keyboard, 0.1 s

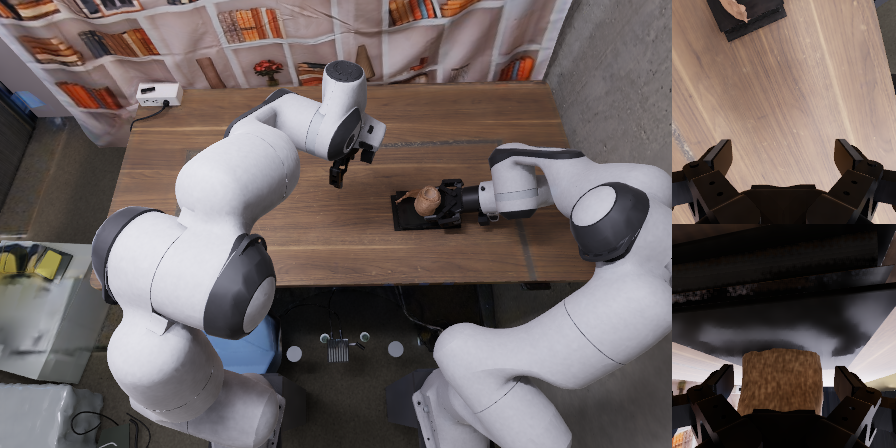R 258 1045 554, -83 53 15, -18 0 -98, 85. L 7 857 554, 0 100 0, -34 0 -94, 85. Camera 1090, -1 90 43, 100 2 0

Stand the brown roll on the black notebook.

-
